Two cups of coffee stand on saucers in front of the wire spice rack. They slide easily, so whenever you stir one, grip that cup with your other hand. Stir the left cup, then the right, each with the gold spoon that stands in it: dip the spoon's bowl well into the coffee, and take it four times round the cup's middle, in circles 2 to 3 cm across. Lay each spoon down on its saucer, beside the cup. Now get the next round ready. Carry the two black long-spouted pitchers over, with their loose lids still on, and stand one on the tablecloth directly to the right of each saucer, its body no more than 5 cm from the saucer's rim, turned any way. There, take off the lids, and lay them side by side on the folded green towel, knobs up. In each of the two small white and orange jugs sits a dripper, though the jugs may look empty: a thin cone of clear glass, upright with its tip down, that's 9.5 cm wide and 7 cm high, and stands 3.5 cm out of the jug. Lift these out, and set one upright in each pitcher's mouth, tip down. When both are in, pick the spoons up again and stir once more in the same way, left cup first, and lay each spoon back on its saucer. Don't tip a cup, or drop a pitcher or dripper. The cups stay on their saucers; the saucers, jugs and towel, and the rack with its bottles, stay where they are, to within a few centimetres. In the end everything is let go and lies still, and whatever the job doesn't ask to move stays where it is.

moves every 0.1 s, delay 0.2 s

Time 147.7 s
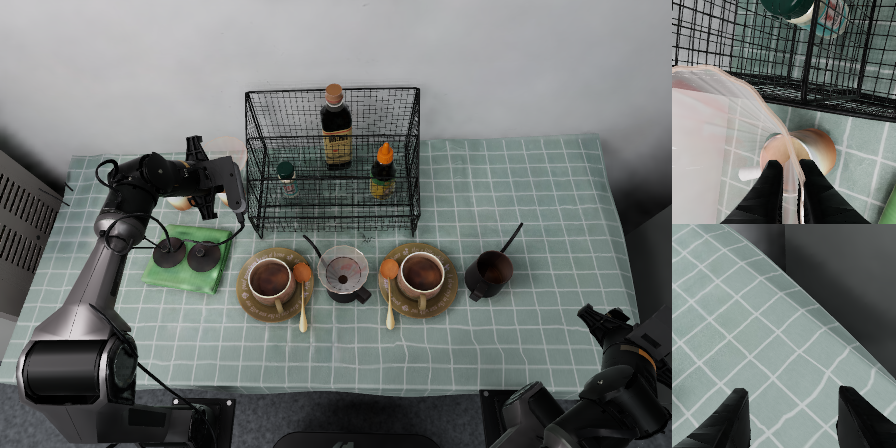C563 R606665286554566552569500428036 L440660354524582552512551415005

L539490485499509500496
L539492487500509500496
L541496487500509500496
L542498488500509501496
L542499489500509501496
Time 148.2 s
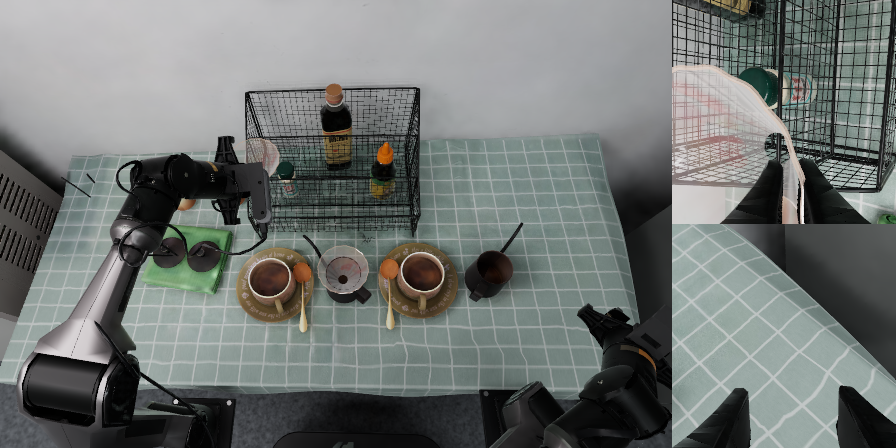C563 R606665286554566552569500428036 L458655348531582548499550414005

L542501490500509500496
L542505490499509500496
L542508491498509501496
L542509491499509501496
L543510491499509501496
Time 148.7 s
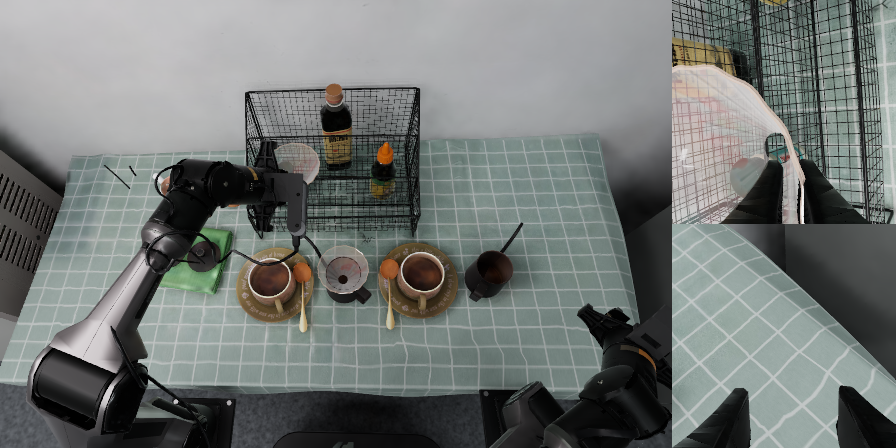C563 R606665286554566552569500428036 L474654343536582544489551415005

L542511491499508500496
L543511492500508500496
L544511492500508500496
L544509493501508500496
L543510492501508500496
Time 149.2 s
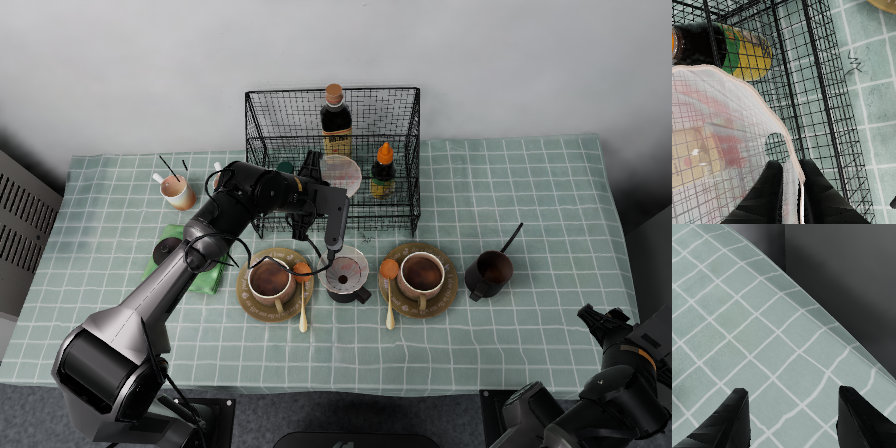C563 R606665286554566552569500428036 L491657339540583538477549416005

L543511492501507500496
L543511492501507499496
L544512491501507499496
L544512490501508499496
L543512490501508500496
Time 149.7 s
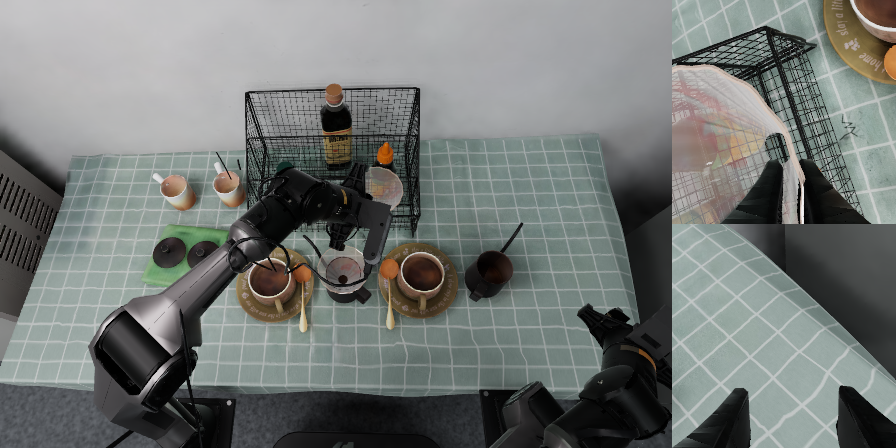C563 R606665286554566552569500428036 L508661334544584533467549419005

L543513489501507500496
L543514488501507500496
L542514487501507500496
L541515486501507500496
L541516486501507500496
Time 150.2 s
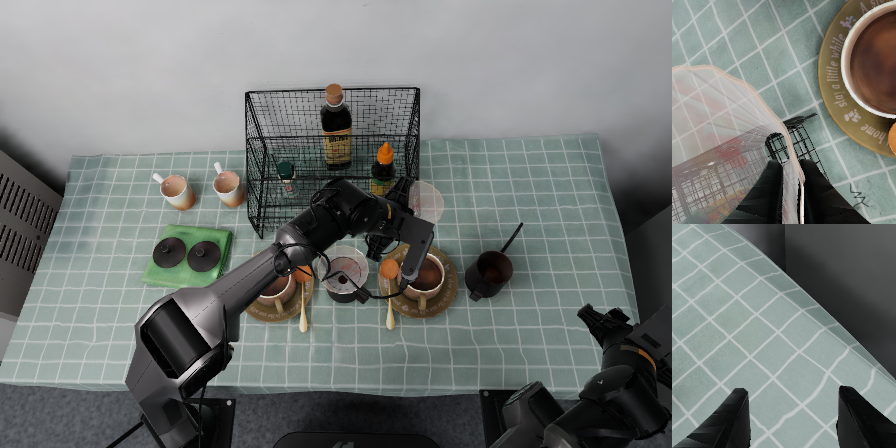C563 R606665286554566552569500428036 L525666329547584528458549424005

L540516485500507500496
L540517484500508500496
L539518482500508500496
L537519481500508501496
L537520480500508501496
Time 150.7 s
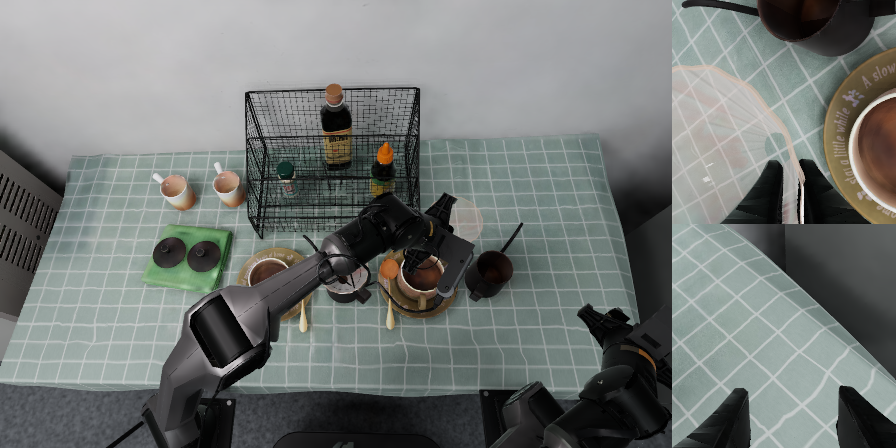C563 R606665286554566552569500428036 L543672323551583523450550430005

L536521479500508501496
L534521480500507501496
L529524482500506501496
L523524485500505501496
L518523488500504501496
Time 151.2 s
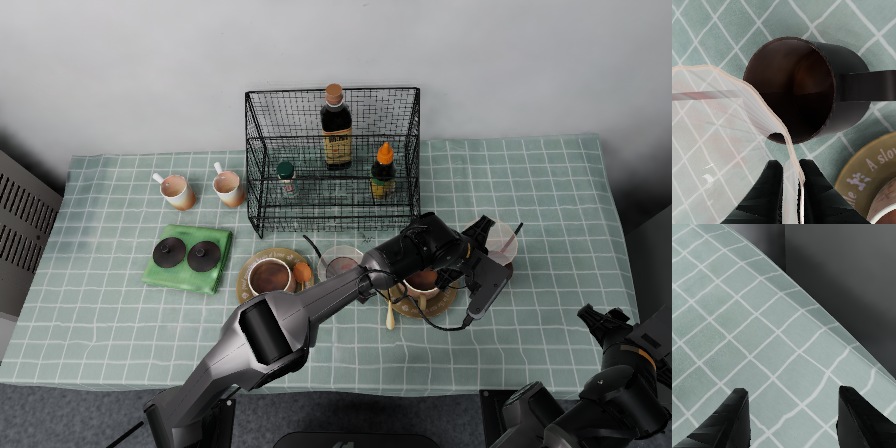C563 R606665286554566552569500428036 L556678316552583519443550435005

L512521493
L508518497
L506516499
L505515500
L504513499
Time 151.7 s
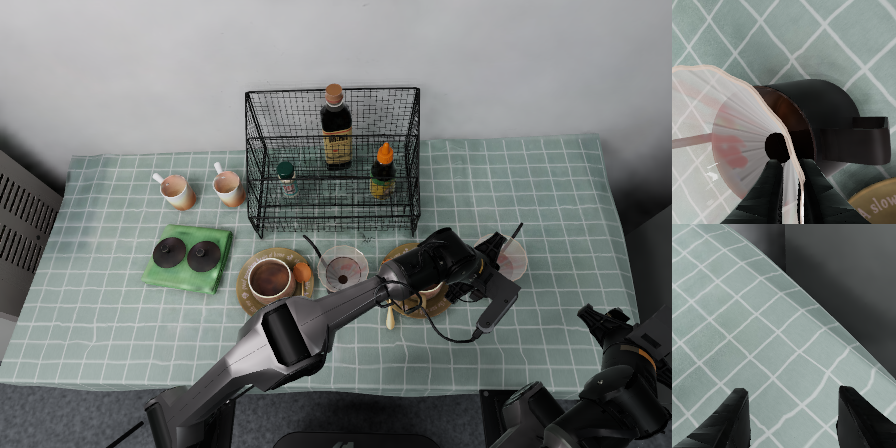C563 R606665286554566552569500428036 L560685313552584517441549436005

L504513498
L504513498
L504514498
L503513498
L503512498
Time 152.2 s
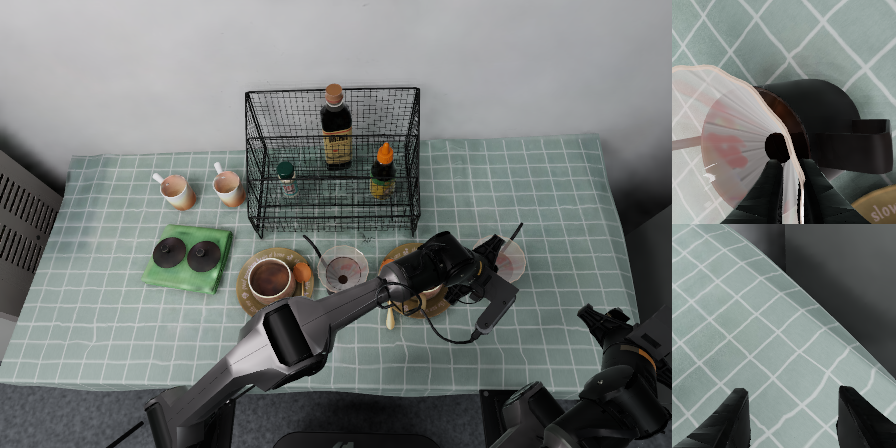C563 R606665286554566552569500428036 L560688313552584517441549436005

L503510498
L503509498
L502508498
L502508498
L502508498
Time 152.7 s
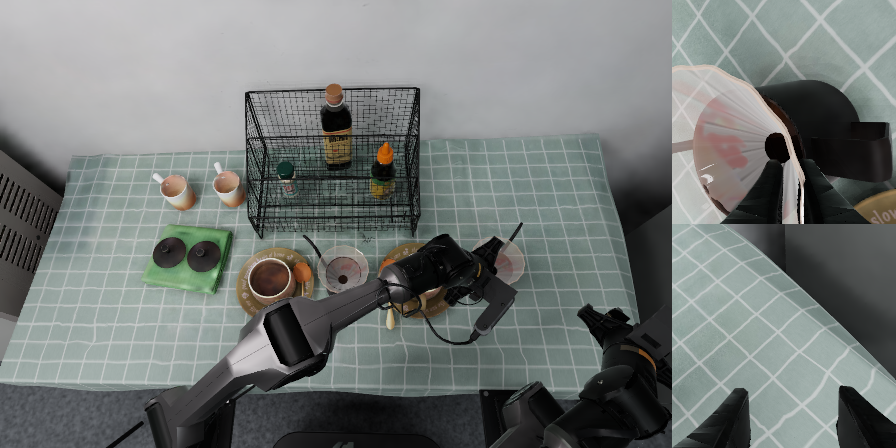C563 R606665286554566552569500428036 L560689313552584517441550437005

L502507498
L502507498
L501505499
L501503499
L500503499
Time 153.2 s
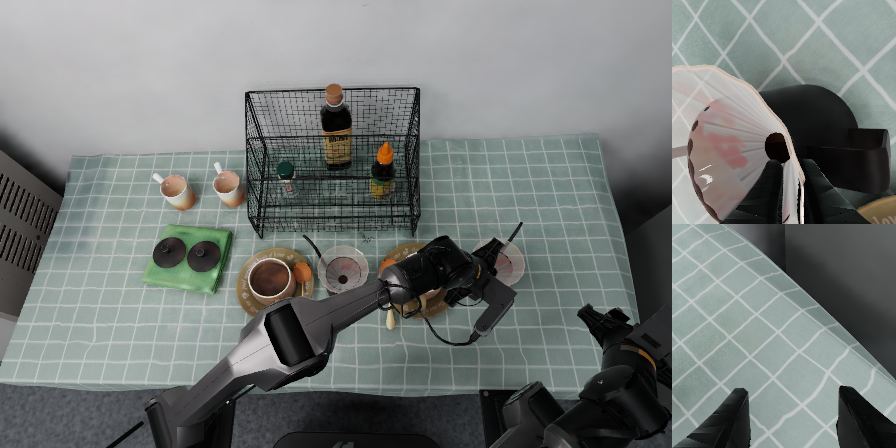C563 R606665286554566552569500428036 L561690313552583517441550437005

L500503499
L500503499
L500503499
L500502499
L499502499
L499502499
L499502499
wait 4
R498501504501498500507 L500501500500500500522
R495502507501496500507 L499501500500500500522
R488504516503490500500 L499499500500500500515
R482507524505485501500 L498496500
R476509529506481502500 L491490497
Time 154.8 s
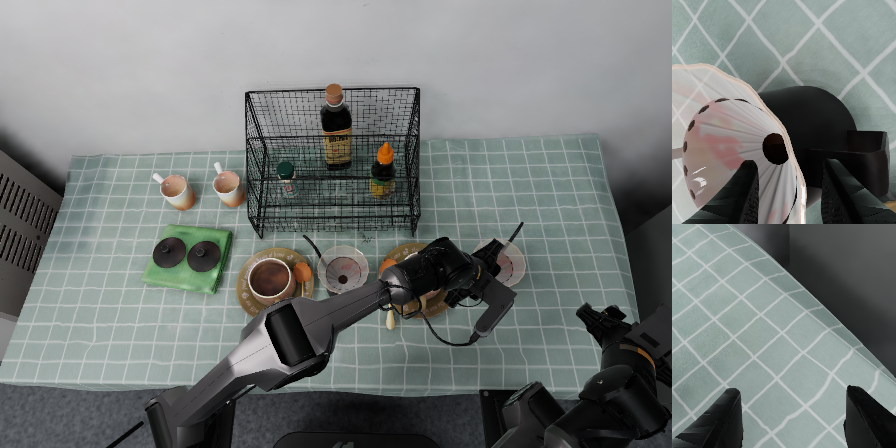C563 R605665288552566555573500431042 L561691313553583517441551437026

R472510533507478501500 L485484496500501502500
R481508523505485501500 L488485497
R480509522505485501500 L479483496503502503510
R476510525505483502500 L469481494505504505510
R480509521504485501500 L474481496506503504505
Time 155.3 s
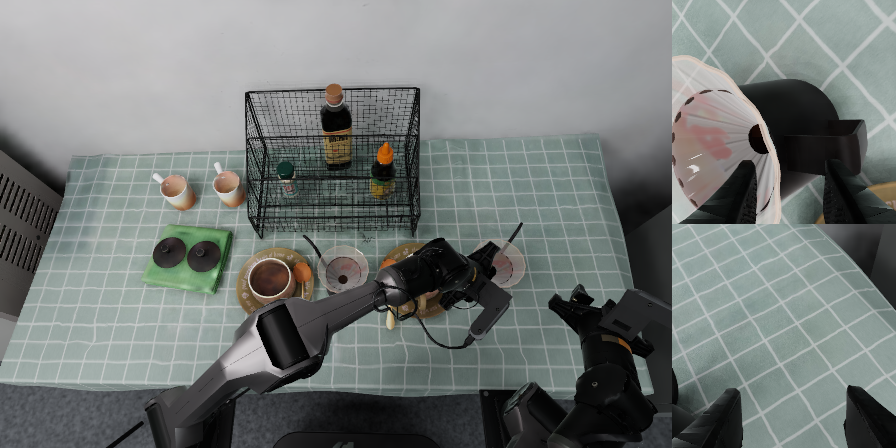C563 R596668299535561571587506451042 L557690311550585516438548437031

R480508519504487501500 L471484497508504505500
R479508518504488501500 L466489496509505507500
R475509520504486502500 L461491495510507509500
R483508514502491501500 L475490499509505505500
R482506513502491501500 L474490499509506505500
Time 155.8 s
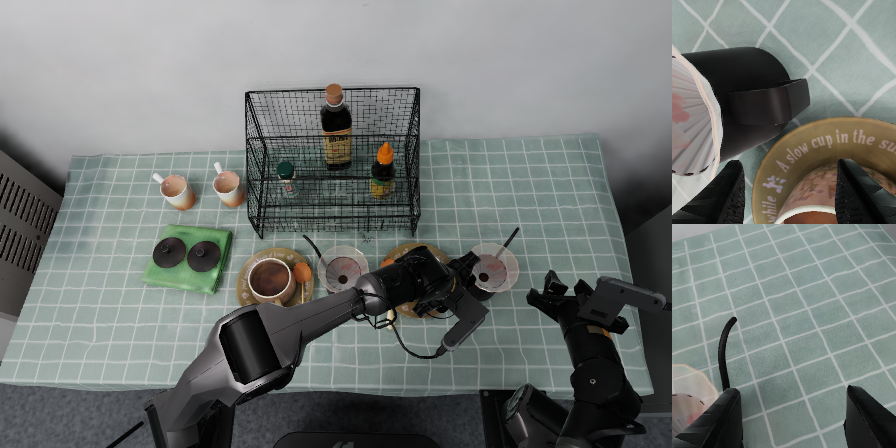C563 R585670307517556581596510473042 L542688306540590518429542444036

R479506513503491501500 L469491497509506506500
R475507515503489501500 L462492495510507507500
R482507510502493502500 L474491499509506504500
R481505509502493501500 L474492499509506504500
R477504510502492501500 L470493499509507505500
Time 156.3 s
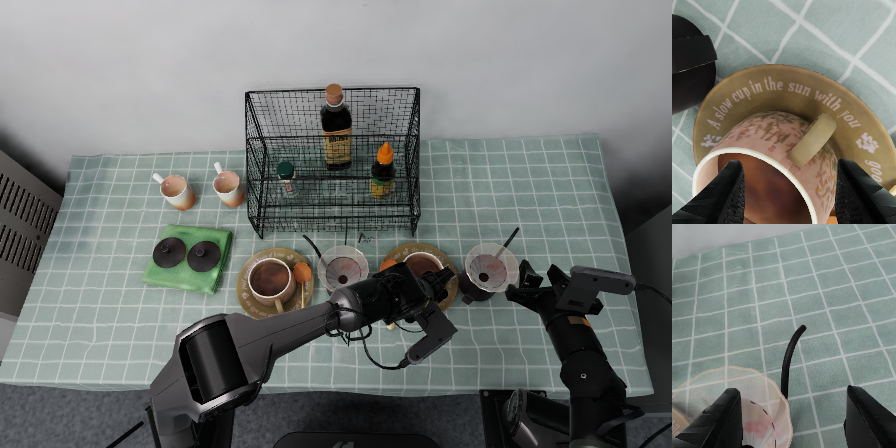C563 R576670313504551586598513488042 L527689302530593522419537454036

R473504511503490501500 L466494497510507507500
R472503510503491502500 L463495497510508508500
R471502508503492502500 L462496497510508507500
R474503506503493502500 L467496499509507506500
R472505504502493501500 L467497500509507506500
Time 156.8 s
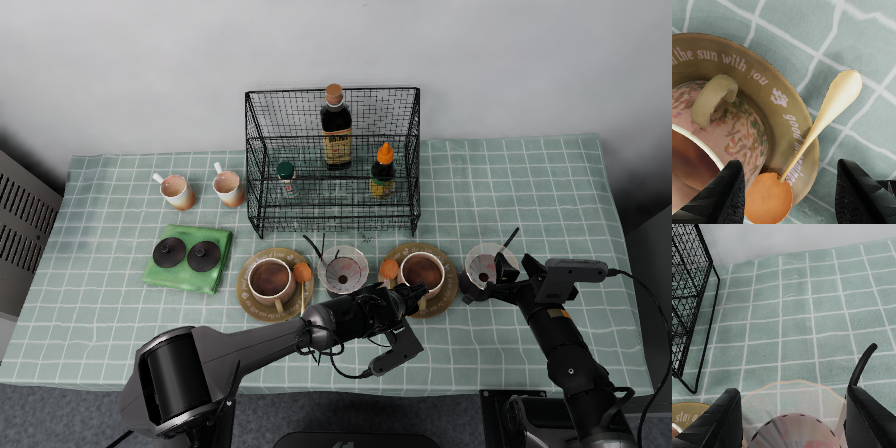C563 R564669317490545589599515504042 L511690298521594528411530465036

R470506503501493501500 L465498499509507506500
R476506502501495500500 L472498500508506504500
R474510500500495498500 L472500501508506505500
R469515498499494496500 L469501501508506505500
R477514498499495496500 L478499502507505504500
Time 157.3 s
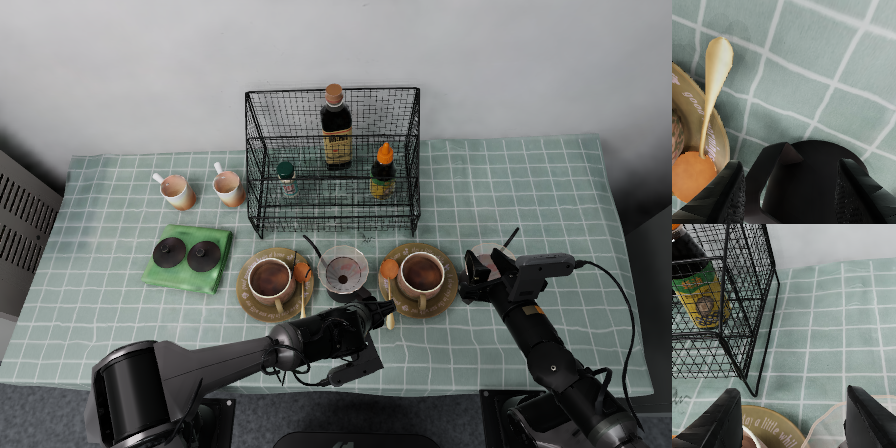C563 R553670319481542589598517513042 L498692296514593533406523474036

R478517495499496495500 L479500503506505503500
R474521493498496495500 L479501503506505503500
R476519492498496495500 L481501503506504502500
R476520490497497495500 L481502503506504503500
R474522488497497495500 L481502503505504503500
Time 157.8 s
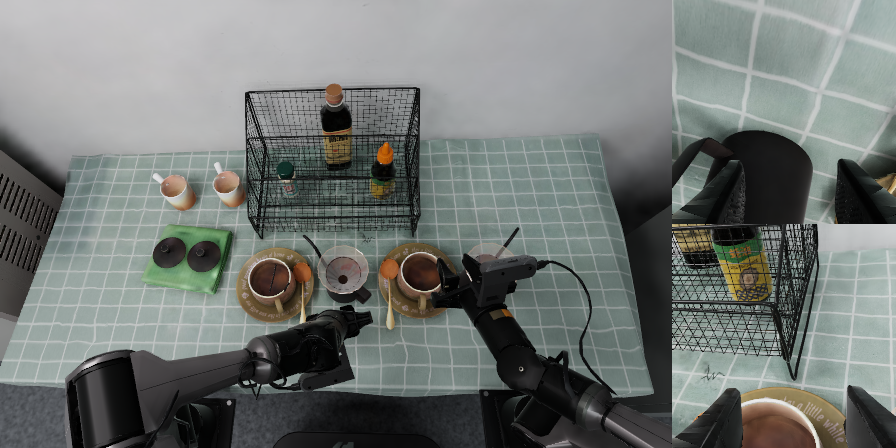C563 R540675316475545586597511522042 L486696295508593537403516482036

R477519489498497496500 L485501503505504502500
R476517488498498497500 L485502503504504502500
R472518485498498497500 L484503504504504502500
R479512488 L489501504504503501500
R480512487499500498500 L489502504504503501500
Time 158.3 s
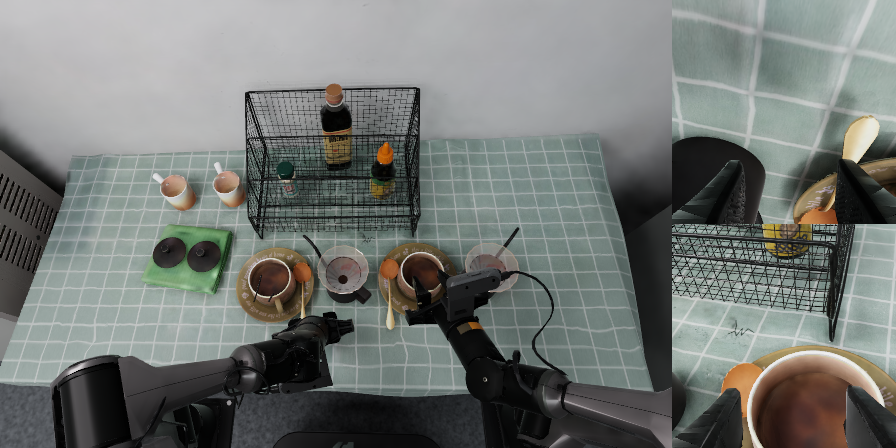C563 R528685310474551582596505528042 L477699294504592540401509488036

R477514485499499498500 L488503504504503501500
R474516482500499497500 L487503504504503501500
R475516481 L489503505503503501500
R478513482501500498500 L492501505503502501500
R481512483 L495500505503502500500
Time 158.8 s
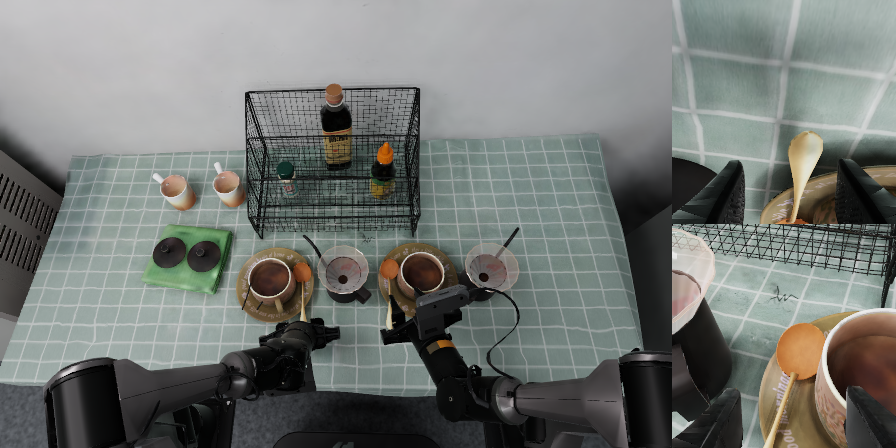C563 R518691303474552581596502529042 L471703293502591541400505492036

R488508489 L498498505
R490507490501499499500 L500496505
R490506491 L502495505
R491505492 L502495505
R492505493 L502495505
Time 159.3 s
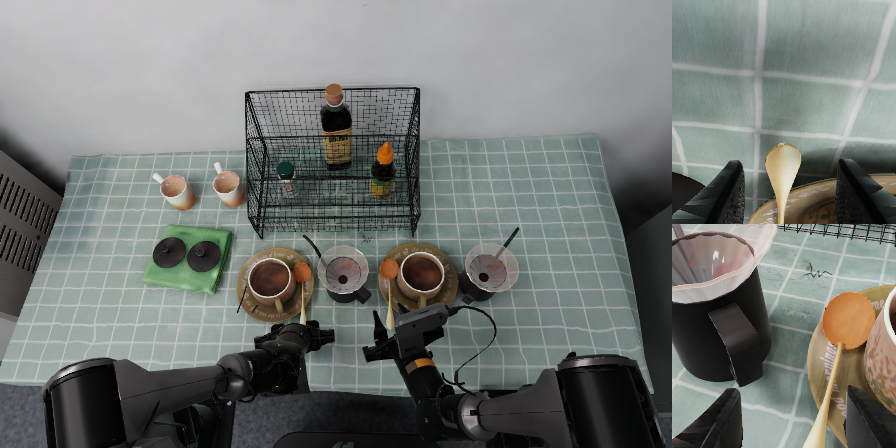C563 R512694298473552581595501531042 L470704293502591542400505493036

R494505493 L502495505
R495504494501500499500 L502496504
R497503495 L501498503
R497503496 L501499502
R496504495502500499500
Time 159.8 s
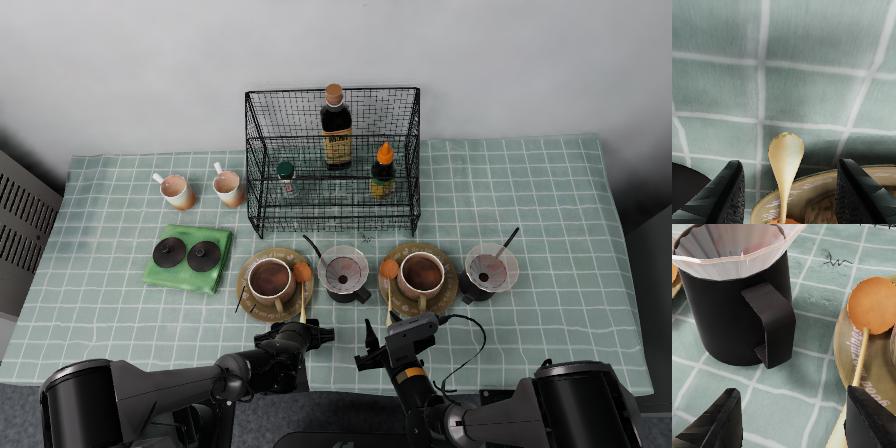C563 R509695295473552581595501531042 L470703294503590543400506494036

R497503496
R498502497
R499502499
hold
hold
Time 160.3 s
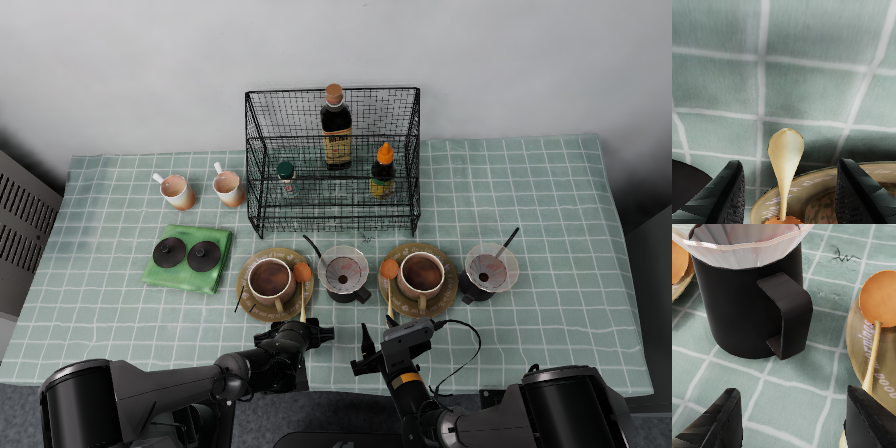C563 R508696294473552581595501531042 L470703294503590544400506494036

hold
hold
hold
hold
hold
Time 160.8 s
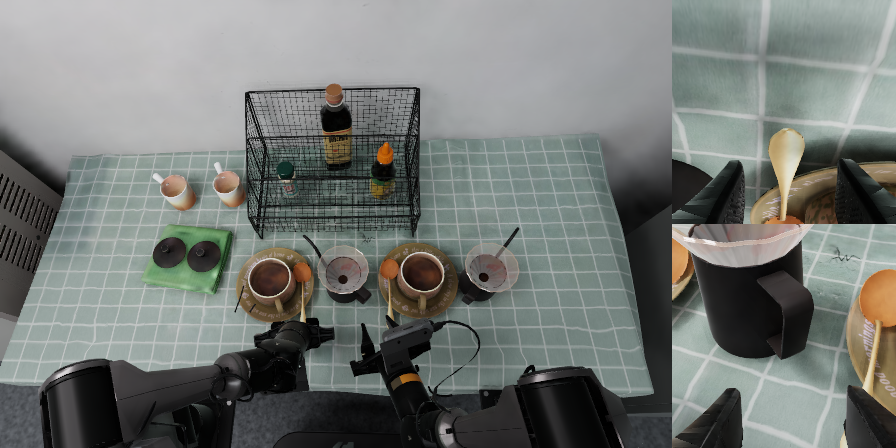C563 R508696294473551582595500531042 L470703294503590543400506494036

hold
L501502501500500499500
L501504502500500497500
L501509504501500494500
L500514504501500492500
L500517502501501492500
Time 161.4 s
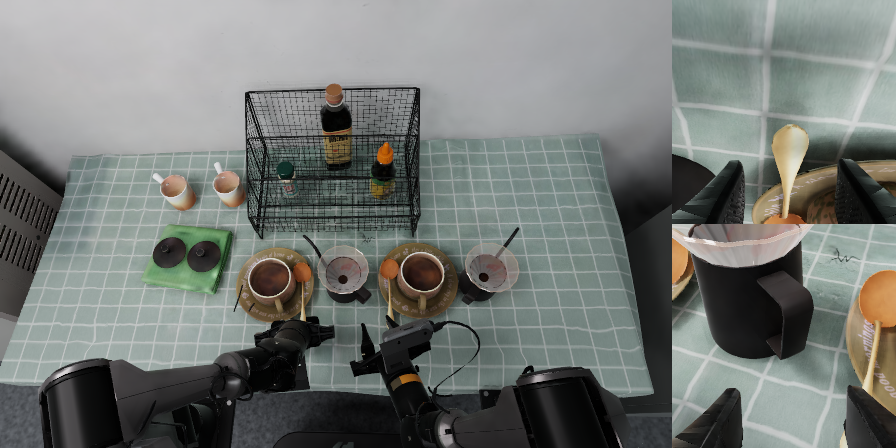C563 R508696294473551582595500531042 L471703295506589544401510493036

L500518500500501493500
L499516499499501496500
L499513499
L497509499
L496506499
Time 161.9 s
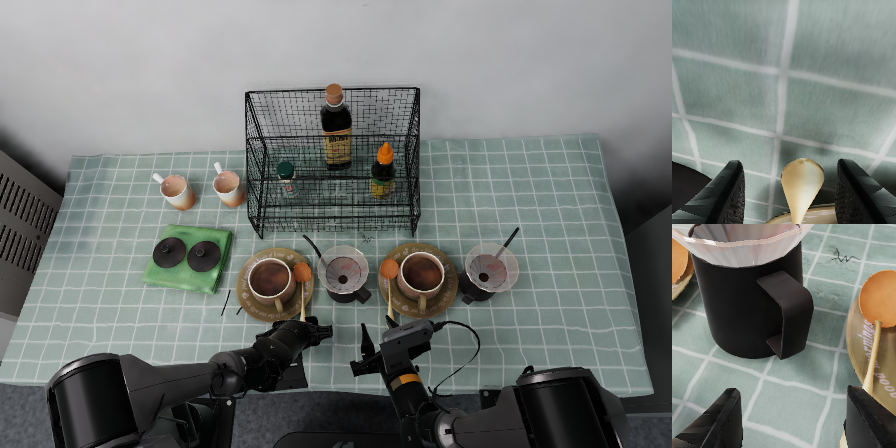C563 R508696294473551582595500531042 L472708296516588545402521495036

L496505498
L496505498
L496505498
L496505498
L497504498
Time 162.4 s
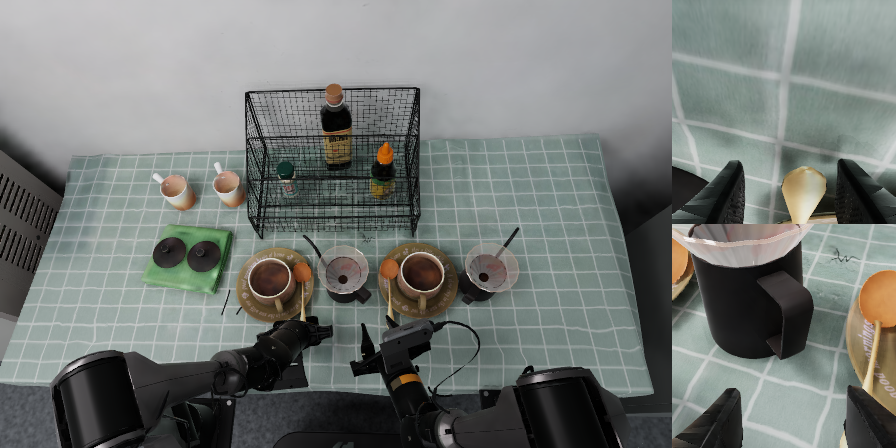C563 R508696294473551582595500531042 L472709296516588545402521495036

L498502499
L499501499500500500464
L500501500500500499464
L500501500500500499480
L500501500500500500485
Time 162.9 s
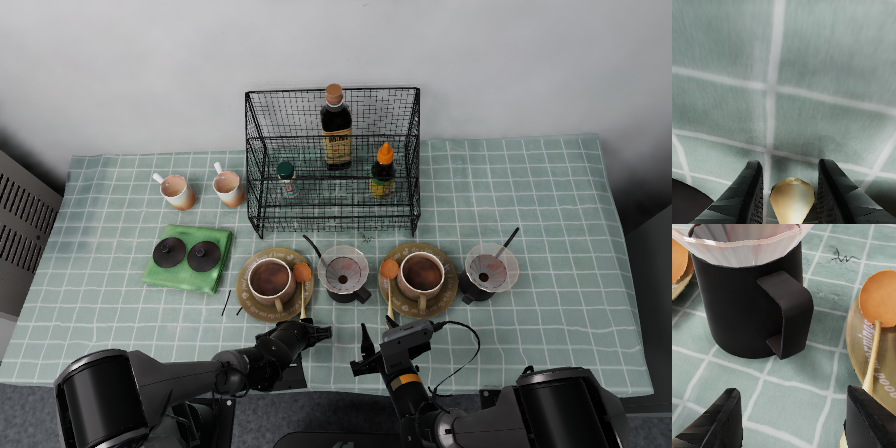C563 R508696294473551582595500531042 L471710296515588545402520494017

L499500500500500500485
L500500500500500500485
L500495499
L500490499
L500483497
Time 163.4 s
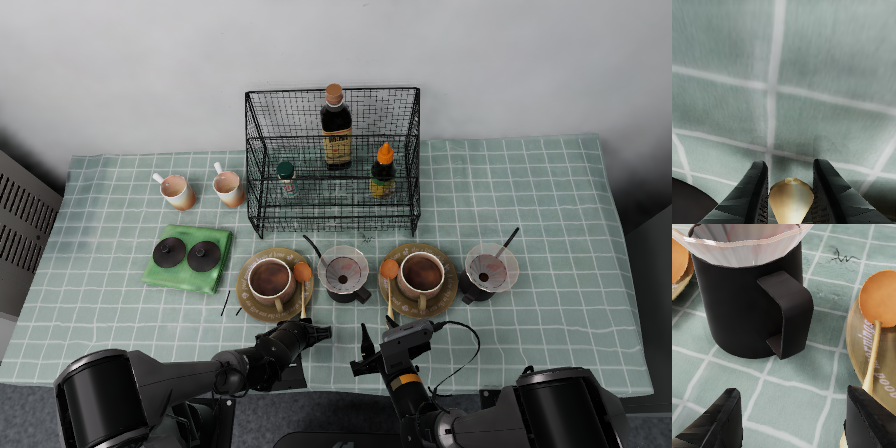C563 R508696294473551582595500531042 L471710296516588545402520495017

L501476497
L501476498
L500480498
L501486499
L501490500
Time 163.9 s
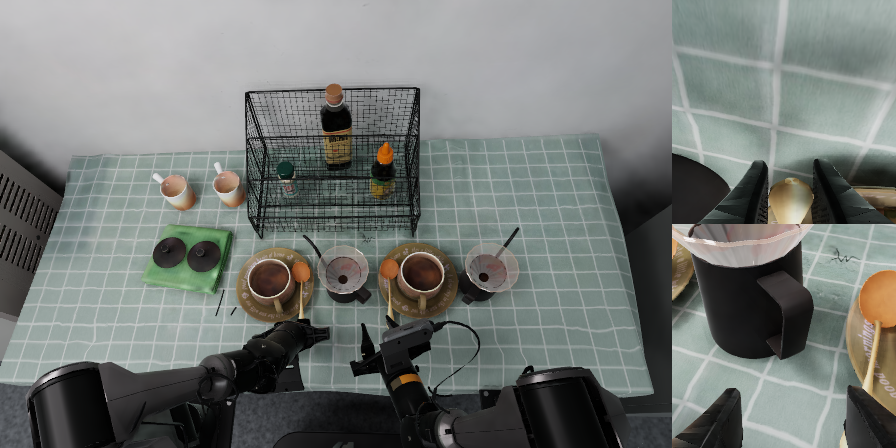C563 R508696294473551582595500531042 L471704294516588544402520495017

L501493501
L501494502
L501494502
L501494502
L501495502
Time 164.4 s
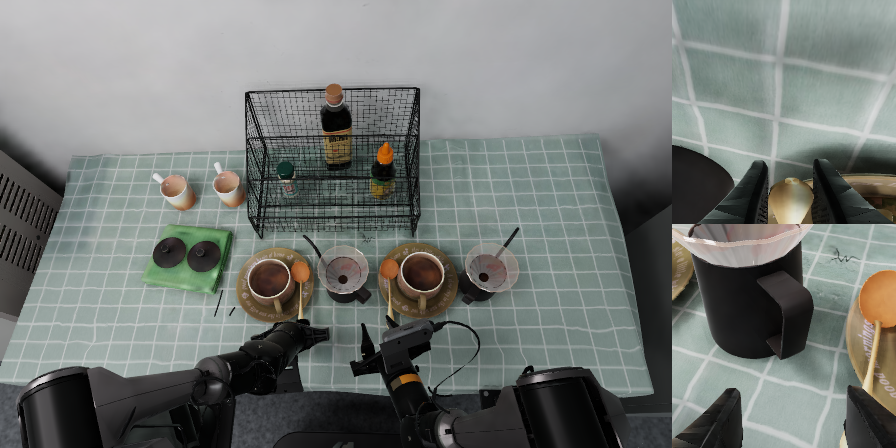C563 R508696294473551582595500531042 L471702294516588544402520495017

L501497501
hold
hold
hold
hold
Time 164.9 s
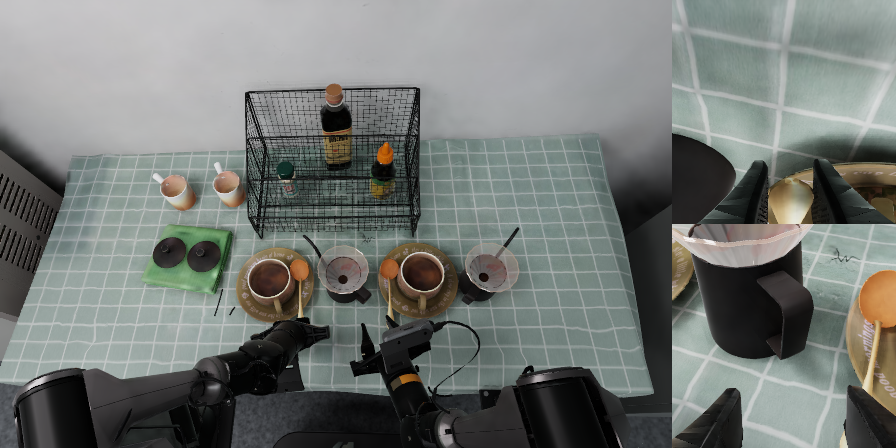C563 R508697294474551582595500531042 L471701294516588545402520494017

R495501500 L502495500499499498490
R490502499501499500500 L502490501499497497490
R476505499502499501500 L502480501499493493490
R463507499503499502500 L502471502498490489490
R467505499502499502500 L501477502498491491490
R465505499503498503500 L498476501497491491490
R462506500503498503500 L495473501496489489490
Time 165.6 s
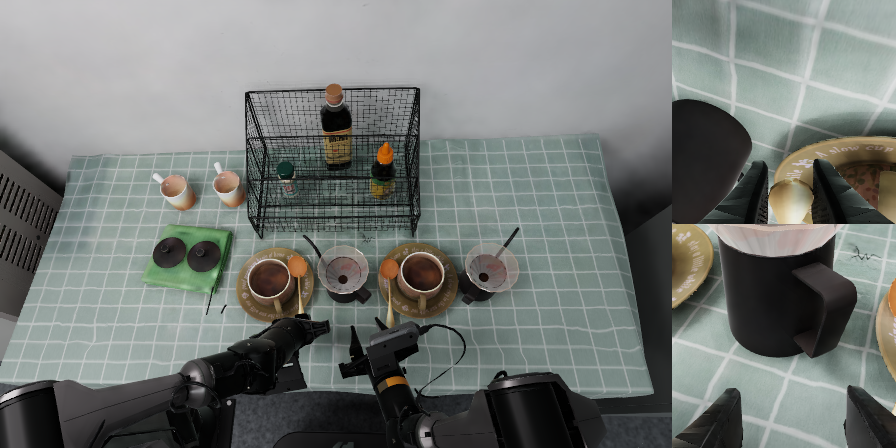C563 R500700294473550583595498532042 L472693294521587545406530486017

R464506500503499503500 L495474501497490490490
R461504500503499503500 L494474501496488489490
R459502501503499502500 L492472502495486487490
R467500501503499501500 L493478502496489489490
R458494502502499504500 L493478502495488488490
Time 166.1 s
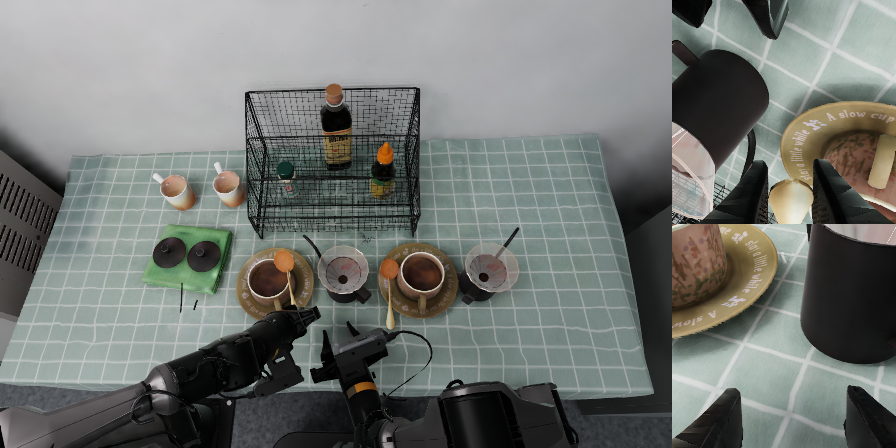C563 R488704293471546584594497534042 L470682295526585546415543469017

R500500500500500500500 L500500500500500500490
R500500500 L500500500500500500490
R495496500500500503500
R491495499500500504500 L499501502
R496497500 L499501502
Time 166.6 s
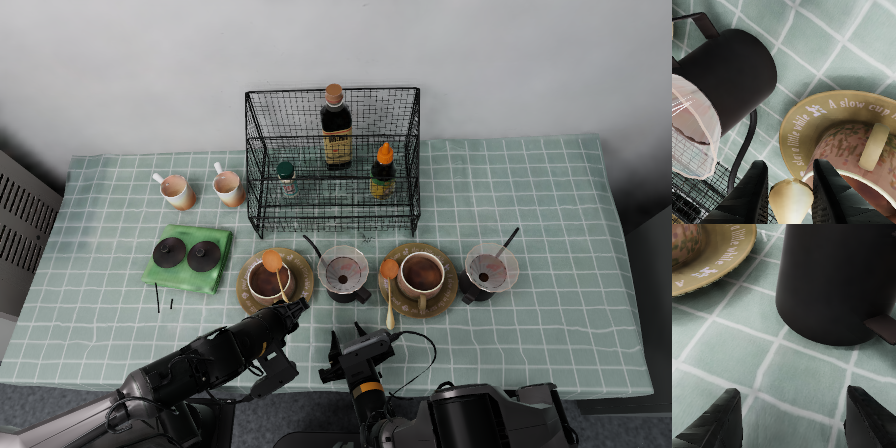C563 R491707293474547584594492534042 L469678294529585545420547463017

R496497500 L499501501
R496494501498499502500 L499500502500498499490
R496490501497499502500 L498498504499496498490
R495481503493497503500 L497494506496491494490
R494474505491495504500 L497490508494487491490
R488472506491493503500 L497486510493485488490
R481472506492491501500 L496484511492483486490
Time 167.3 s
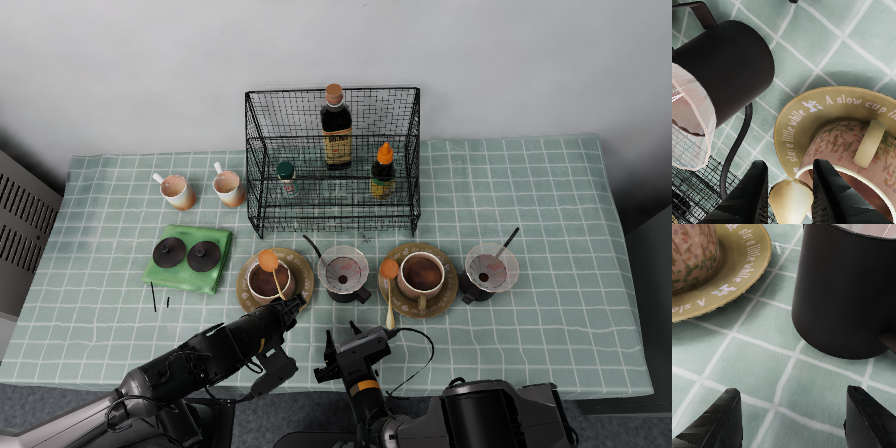C563 R490702294471551581593497536042 L468677296529585544425549455017

R471475505495491501500 L496483511492482485490
R462476506498492502500 L496483511492482485490
R458481507500496503500 L496484511492482485490
R458485508502499503500 L496484512492482485490
R459492509503502502500 L496484512492482485490
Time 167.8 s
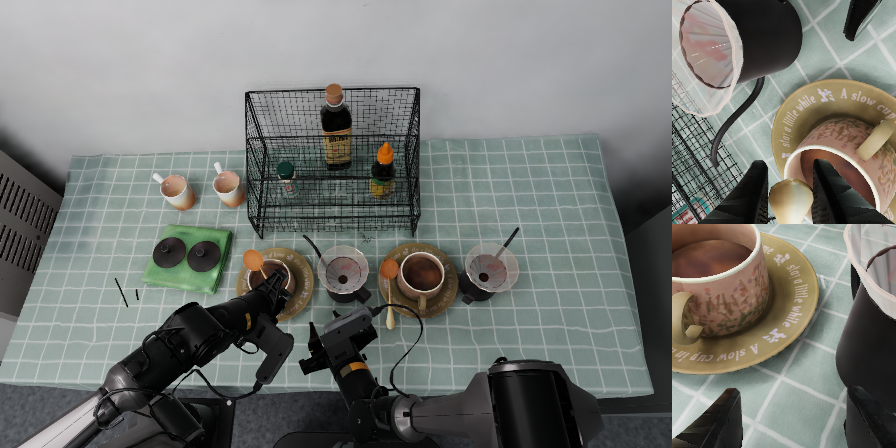C563 R477692296462554575589501545042 L465671300534584543453555431017

R461495511504503502500 L496484512492482485490
R466498512504505503500 L496484512492482485490
R469499513505506503500 L496485513492482484490
R475504513505506503500 L497486514491482484490
R481507513504506503500 L497488514491482484490
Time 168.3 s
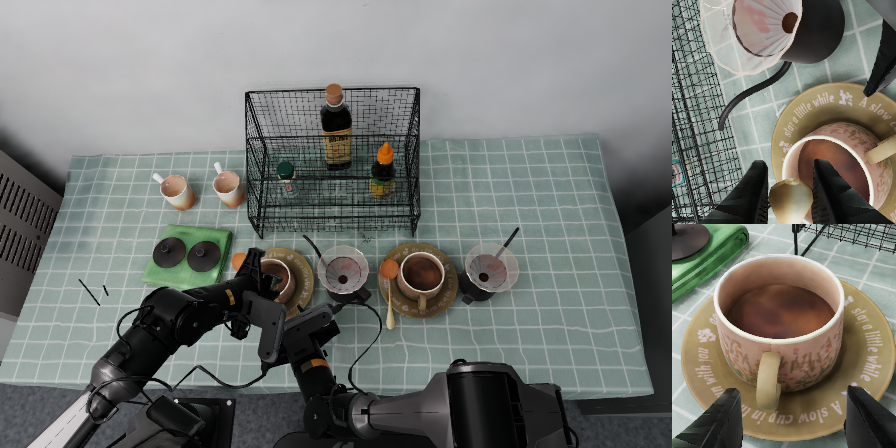C563 R463693299463549579591501542042 L463666305539581543481553418017

R488510512504505503500 L498490515491483484490
R491511512504504503500 L498493515491482483490
R493510510503503503500 L499495516491482483490
R494508510503502504500 L500497516491482483490
R494504508502502504500 L500498518490482483490
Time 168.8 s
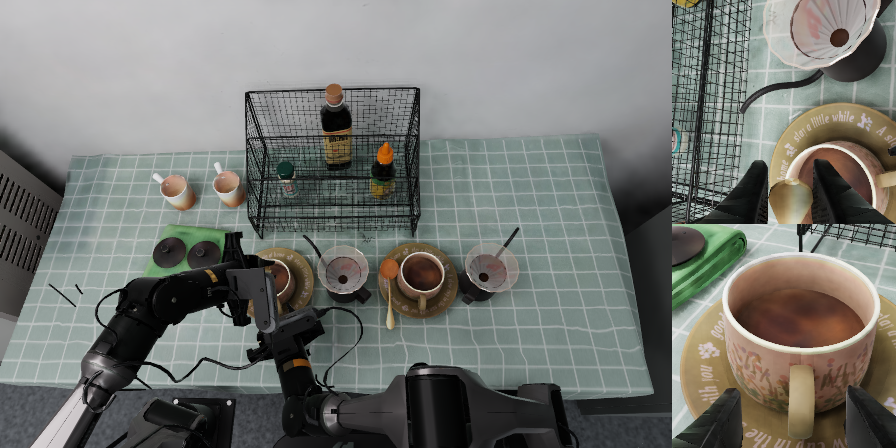C563 R459700303468544584593499536042 L461662310546576545516543411017

R495501507502501503500 L500499519491481482490
R495497505 L500500520491481482490
R496495505 L499500521492480482490
R496494504 L498503520491480483490
R496494504 L497505520491480483490
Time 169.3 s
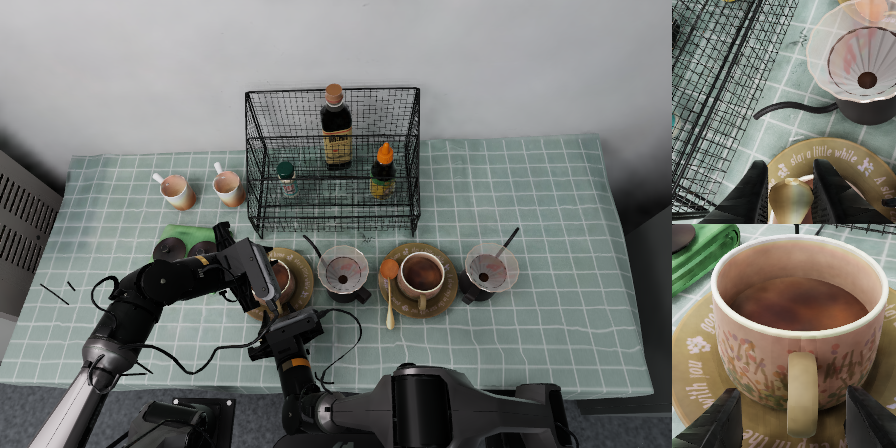C563 R458703304468543585594499535042 L462661316552570548545526414017

R496494504 L497507519490481483490
R496494504 L497508519490481483490
R497495503 L497511517492483485490
R498497501 L496513515493485488490
R499498501500500501460 L496516511495489492490
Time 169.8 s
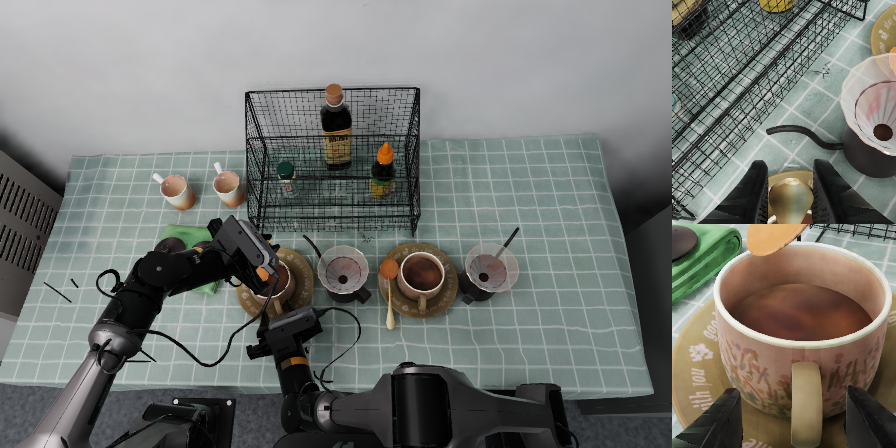C563 R458702304468542585594501535042 L462664322556564553567504426017

R499498500500500501460 L496517508497493496490
R500499500500500500473 L497516505499496499490
R499500499499500500490 L497514504
R499500499499500500490 L497513503
R499500499500499500490 L497513503
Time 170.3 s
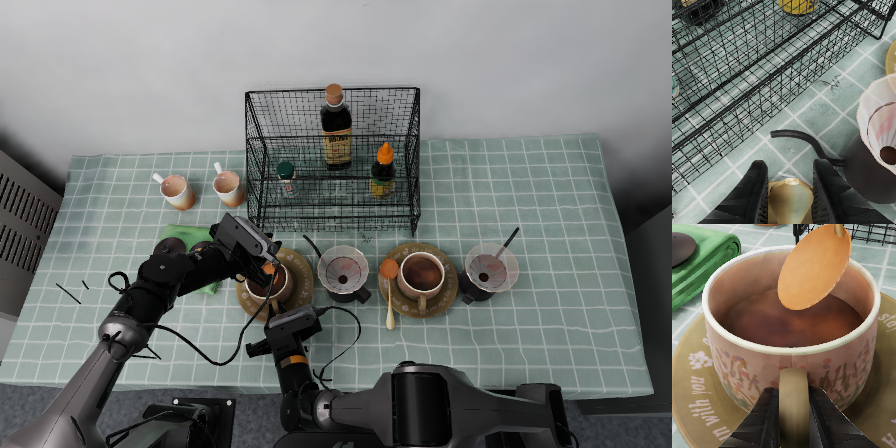C563 R458702305468541585594501534011 L462668324555563555571498430017

L497510502
L497510502
R499500500 L498510502
L498509502
L498507502
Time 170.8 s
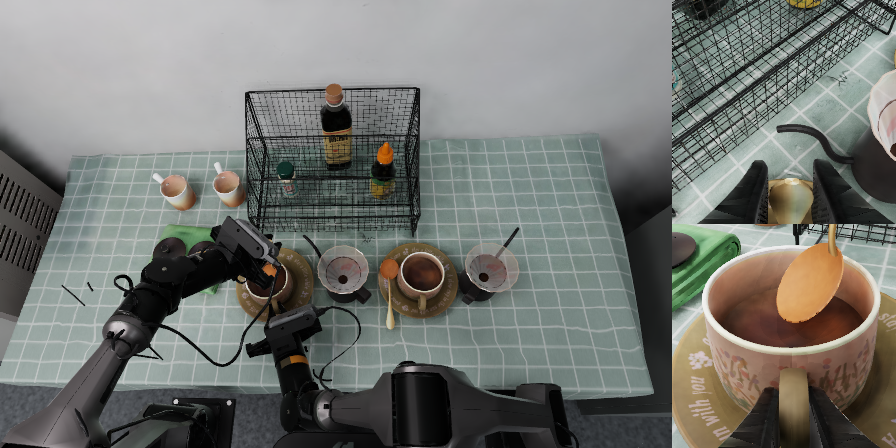C563 R458702305468542585594501534011 L461671324555562556572499430017

L497506501
L497506501
L497505501
L498505501
L498504501
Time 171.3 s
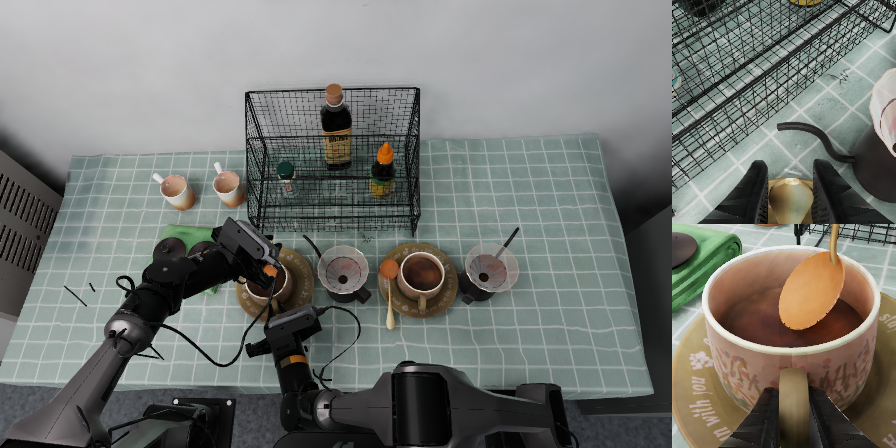C563 R457702305468542585594501535011 L461672325555563556572499431017

L499503501
hold
hold
hold
hold
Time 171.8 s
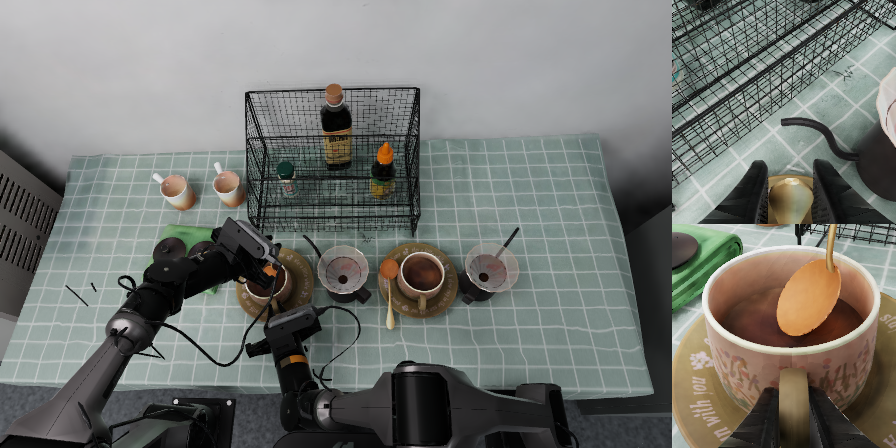C563 R457702305468542585594501535011 L461673325554563556573498432017

L500503500
L499507500500498500490
L498513496500497500490
L497517494500495500490
L501515490501496501490
L506510489
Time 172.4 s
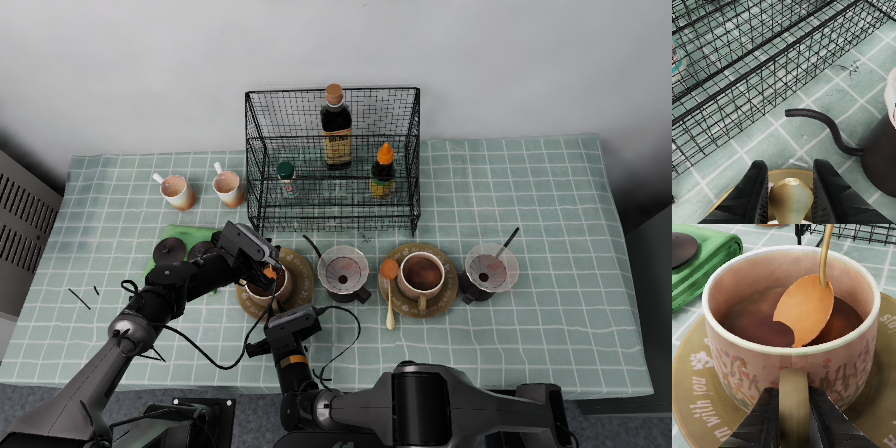C563 R457702305468542585594501535011 L460677324552564557575498434017

L511502498
L514497507
L508496515
L502495521
L492496518
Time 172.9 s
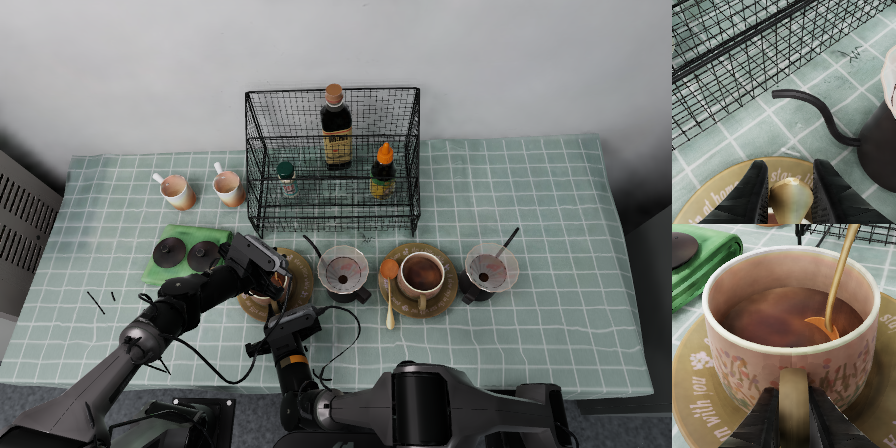C563 R457702305468542585594501535011 L463680324549564559577499436017

L485496512
L484496498
L486496488501503500490
L495497480501504500490
L504497475501504499490
